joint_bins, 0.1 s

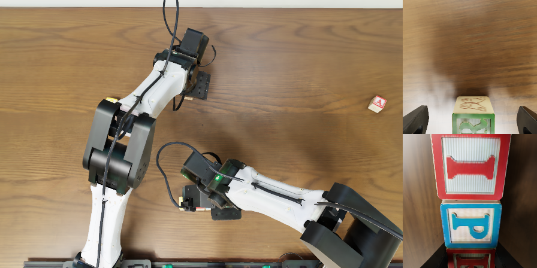R joints 55 103 55 -43 0 -37, 169 -20 25, -1 -2 -100, 100 3 -1, 30. L joints -23 133 101 -42 -4 -11, 478 72 29, 29 -4 -96, -16 -99 -1, 69. Camera 38 36 920, 33 0 -95, 0 -100 0

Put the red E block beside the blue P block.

128 128 128 128 128 128 55 128 128 128 128 128 128 199
